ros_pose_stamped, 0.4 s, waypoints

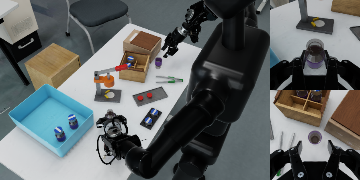R 364 -312 111, 41 28 -87, 58 -82 0, 62. L 414 167 39, 55 -65 -53, -76 -65 0, 42. Camera -55 756 1068, 33 -58 -75, -86 -50 1
right_pose: {position: {x: 0.3642, y: -0.3122, z: 0.1115}, orientation: {x: -0.921, y: -0.292, z: -0.246, w: 0.076}}
right_gripper: {position: 0.0617}
left_pose: {position: {x: 0.4144, y: 0.1668, z: 0.0389}, orientation: {x: 0.794, y: -0.368, z: 0.440, w: 0.203}}
left_gripper: {position: 0.0423}

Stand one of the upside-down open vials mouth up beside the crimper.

right_pose: {position: {x: 0.3644, y: -0.3125, z: 0.1110}, orientation: {x: -0.921, y: -0.292, z: -0.245, w: 0.076}}
right_gripper: {position: 0.0619}
left_pose: {position: {x: 0.4143, y: 0.1671, z: 0.0302}, orientation: {x: 0.793, y: -0.368, z: 0.441, w: 0.202}}
left_gripper: {position: 0.0000}
